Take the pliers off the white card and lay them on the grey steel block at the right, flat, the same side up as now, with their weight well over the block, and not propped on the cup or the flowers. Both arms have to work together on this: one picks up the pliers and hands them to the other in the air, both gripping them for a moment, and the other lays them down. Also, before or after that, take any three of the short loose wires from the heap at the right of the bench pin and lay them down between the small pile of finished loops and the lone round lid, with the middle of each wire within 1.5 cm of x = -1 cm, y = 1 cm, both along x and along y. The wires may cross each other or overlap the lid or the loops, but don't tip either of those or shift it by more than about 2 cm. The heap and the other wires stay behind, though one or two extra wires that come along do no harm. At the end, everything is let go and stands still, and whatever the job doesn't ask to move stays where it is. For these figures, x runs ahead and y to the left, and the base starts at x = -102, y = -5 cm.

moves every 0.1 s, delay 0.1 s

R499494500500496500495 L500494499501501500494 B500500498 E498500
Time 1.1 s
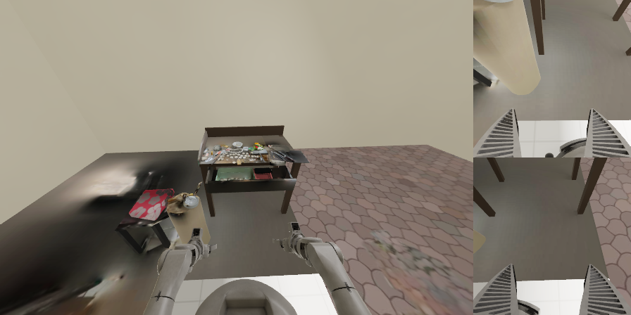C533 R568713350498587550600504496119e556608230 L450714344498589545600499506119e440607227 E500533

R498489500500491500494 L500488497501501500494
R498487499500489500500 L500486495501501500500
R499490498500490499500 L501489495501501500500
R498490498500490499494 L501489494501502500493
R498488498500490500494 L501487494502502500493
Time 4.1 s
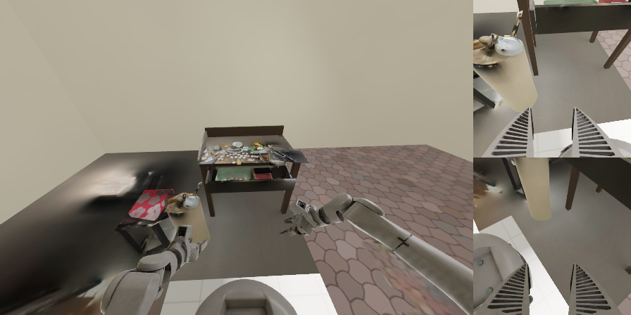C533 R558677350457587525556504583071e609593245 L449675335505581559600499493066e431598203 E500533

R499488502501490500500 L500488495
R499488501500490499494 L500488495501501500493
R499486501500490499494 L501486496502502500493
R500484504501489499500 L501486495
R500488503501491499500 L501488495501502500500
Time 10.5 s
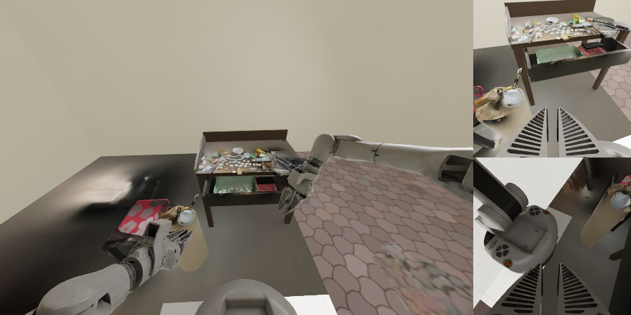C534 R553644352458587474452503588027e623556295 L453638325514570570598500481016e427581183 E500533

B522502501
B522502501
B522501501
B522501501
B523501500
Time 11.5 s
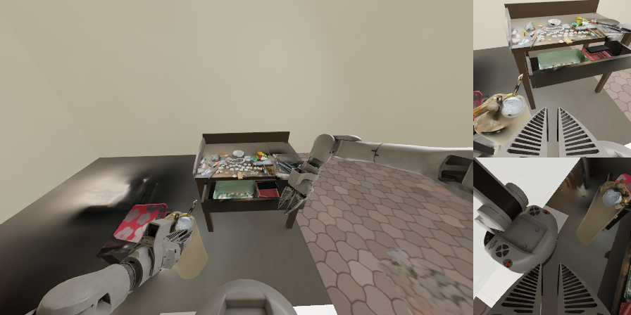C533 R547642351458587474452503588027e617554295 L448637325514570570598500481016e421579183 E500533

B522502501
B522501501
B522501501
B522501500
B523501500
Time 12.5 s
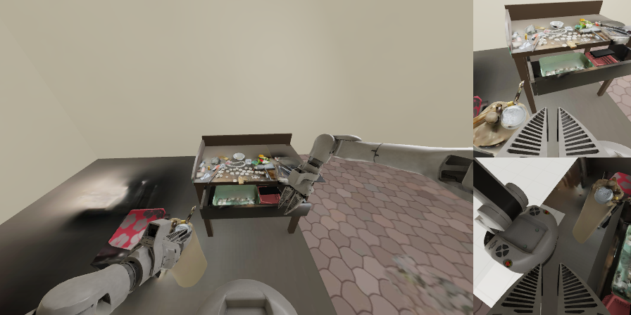C533 R547640350458587474453503588027e616552293 L447635325514570570598500480016e420577183 E500533

B522501501
B522501501
B522501500
B523501500
B523502501
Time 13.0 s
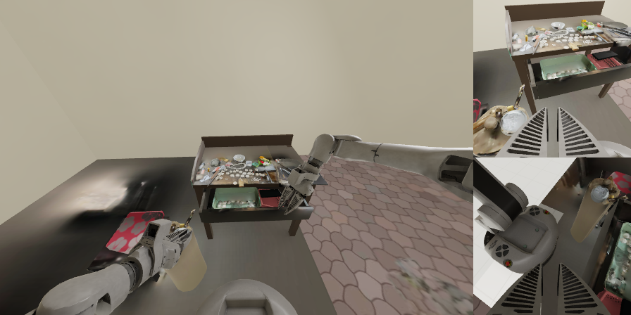C533 R551636347458587474453503588027e620548290 L451631322514570570598500480016e424573180 E500533

B523502501
B523502501
B522502501
B522501501
B522501500
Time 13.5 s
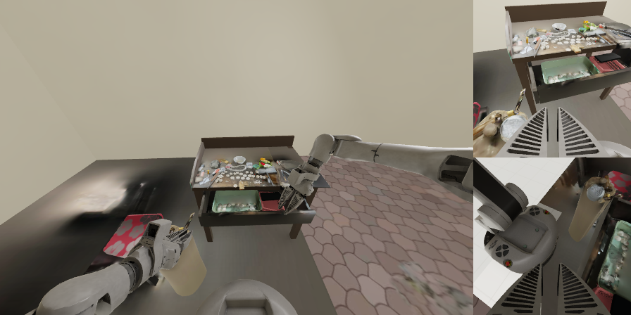C533 R549643351458587474452503588027e619555294 L450638325514570570598500480016e423580183 E500533

B522501500
B522501501
B523501501
B523502501
B523502501
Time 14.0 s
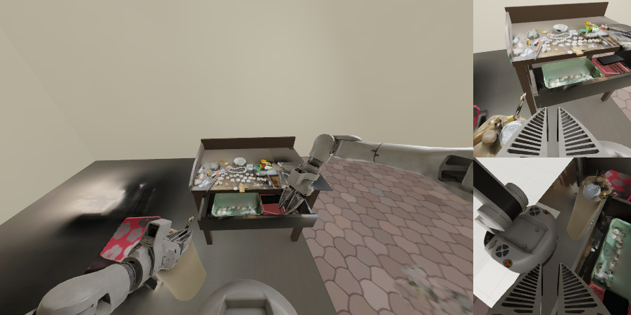C533 R551641347458587475453503588027e619553289 L450636323515570570598500479016e422578181 E500533

B523502501
B522502501
B522501500
B522501500
B522501501
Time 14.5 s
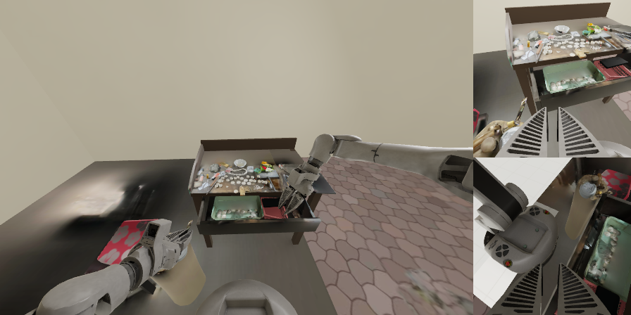C533 R550639351458587474452503588027e620552294 L450634326514570570598500480016e424577184 E500533

B522501501
B522501501
B523502501
B523502501
B523502501
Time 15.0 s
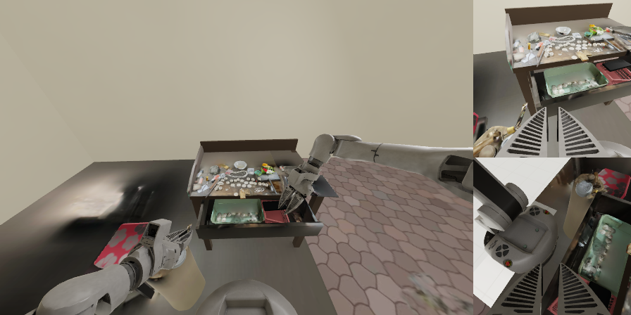C533 R551640350459587474451503587027e621553294 L452635323513570571598500481016e426578181 E500533

B523502500
B522501500
B522501501
B522501501
B522501501
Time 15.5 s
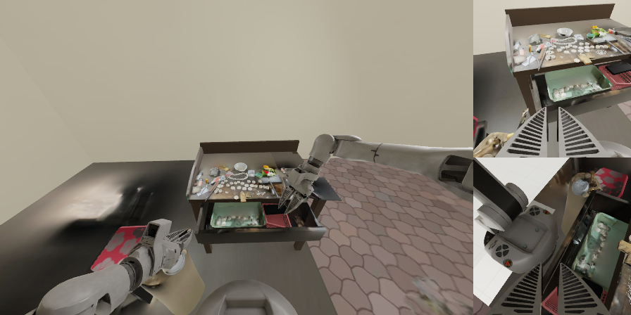C533 R549640351458587474452503588027e619552294 L449635324514570570598500481016e423577182 E500533

B522501501
B522502501
B523502500
B523502500
B523502501
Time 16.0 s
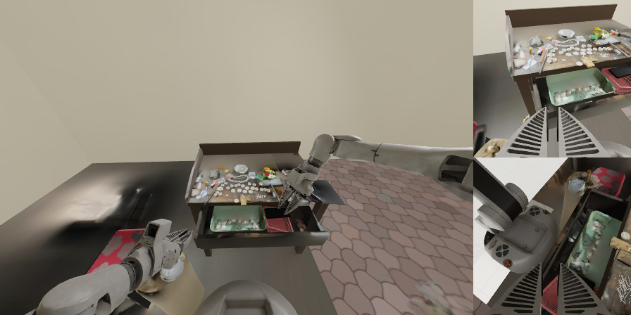C533 R549640350458587474452503588027e618552293 L449635325514570570598500480016e422577183 E500533

B523501501
B522501501
B522501501
B522501501
B522501501
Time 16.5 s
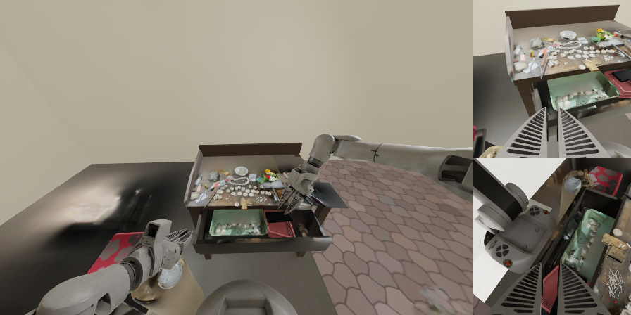C533 R550642349458587474452503588027e619554292 L450637323514570570598500480016e423579181 E500533

B522502501
B522502500
B523502500
B523501501
B523501501
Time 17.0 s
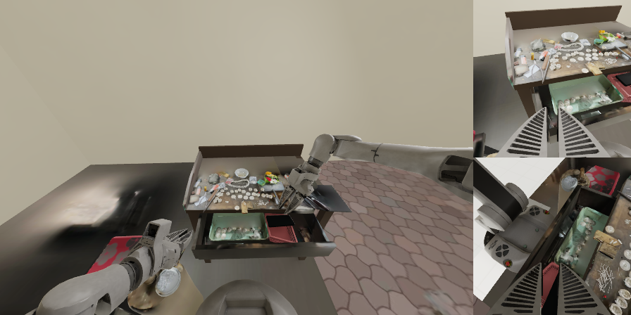C533 R550641351458587474452503587027e619553294 L450636325514570571598500481016e424578182 E500533

B523501501
B522501500
B522502501
B522502501
B522502501
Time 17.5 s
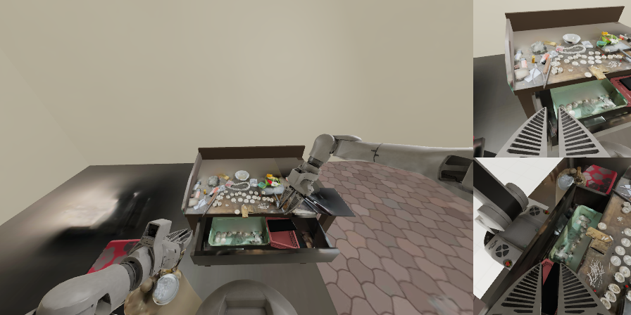C534 R546645348458587474453503588027e615557291 L446640323515570570598500480016e419582181 E500533

B522502501
B523501501
B523501501
B523501501
B523501501
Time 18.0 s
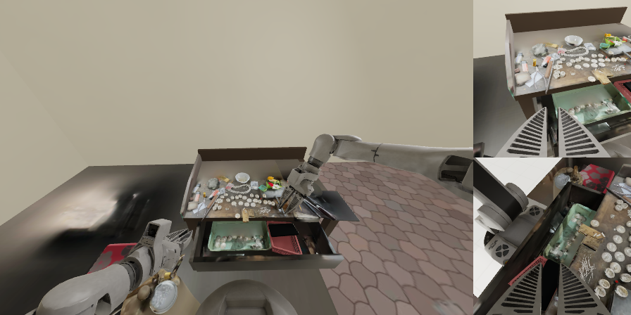C533 R550641350458587474452503588027e619553293 L450636324514570570598500480016e424578181 E500533

B522501500
B522502500
B522502501
B522502501
B522502501
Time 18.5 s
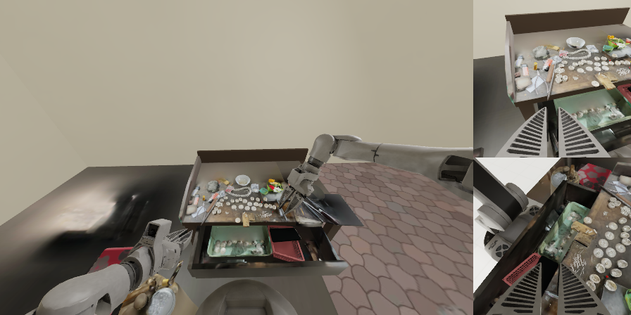C534 R549643350458587474452503588027e618556293 L449638324514570570598500480016e422581182 E500533

B522501500
B522501500
B523501501
B523501501
B523501501
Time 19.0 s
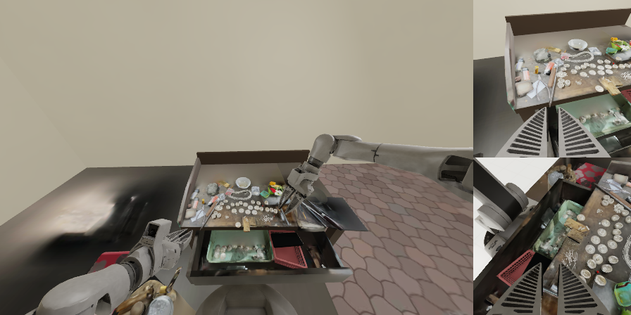C533 R546642346458587474452503588027e616554289 L447637319514570571598500481016e421580177 E500533

B523502501
B522502501
B522502501
B522501501
B517501500
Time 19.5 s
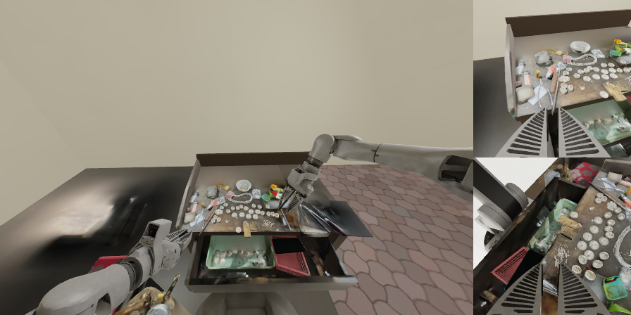C533 R548645347458587474452503588027e617557290 L448640321514570570598500480016e421582179 E500533

B512501500
B508501500
hold
hold
hold
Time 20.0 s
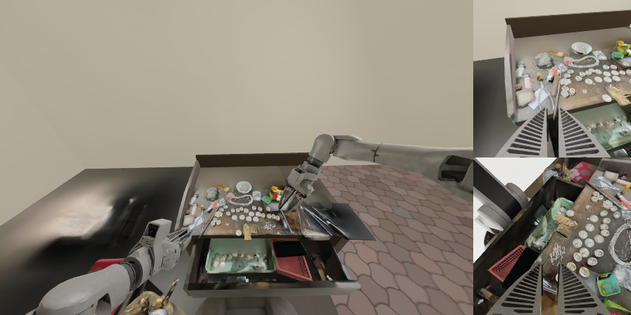C533 R551640350458587474452503588027e620552293 L451635323514570570598500481016e425578181 E500533

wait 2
L499500501e499498499
L499502506501499500500e498501502
L498506512502496499500e498505506
L500508517502494498500e498509510
L498510520502493499500e497513514
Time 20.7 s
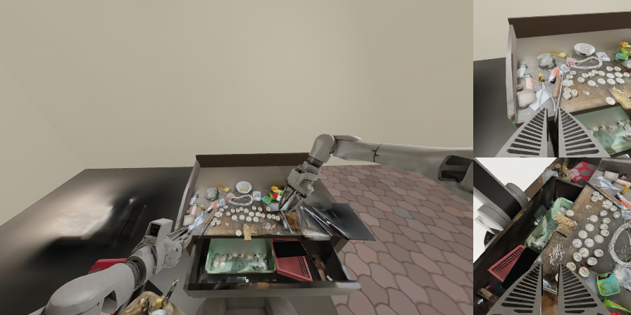C533 R551640349458587474452503588027e620552293 L450638326511569572599499486016e424579184 E500533

L497513522502492499500e496515517
L497516521501490499500e496515519
L497518519500490499500e496516521
L496519516499490500500e496516522
L495520512498490500500e496514522
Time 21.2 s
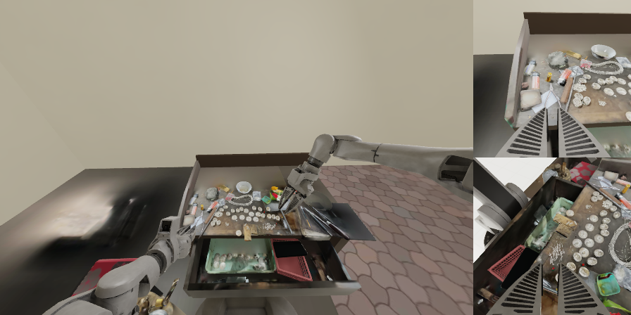C533 R551640349458587474452503588027e620552293 L449646334501569573600498500016e422585191 E500533

L496520509497491501500e497513521
L495519506497492501500e497511519
L496515504497494501500e498509516
L496512503498495501500e498506512
L498507502499497501500e499504508
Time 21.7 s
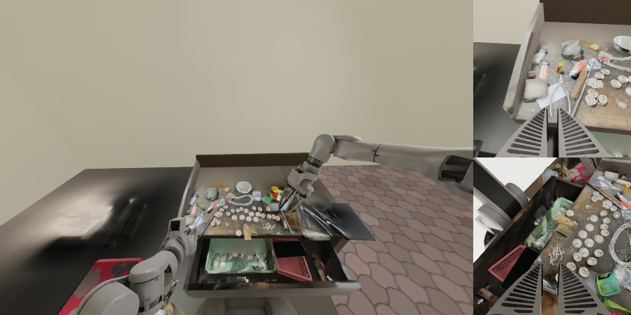C533 R551640349458587474452503588027e620552293 L447655336490573568599500514016e421591199 E500533

L499503502e499502504
hold
hold
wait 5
L499503504
L499507509
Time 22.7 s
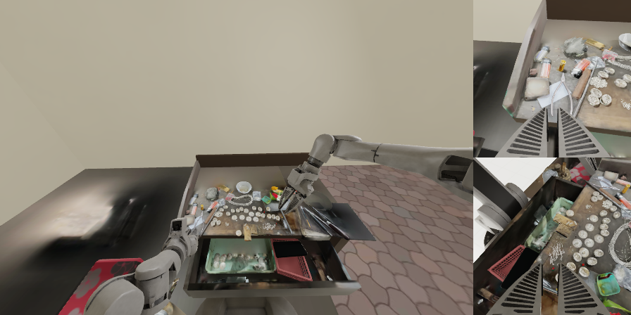C533 R551640349458587474452503588027e620552293 L447657337488573567599501516016e421592201 E500533

L499508511
L499507511
L499504508
L499504506
L499504506
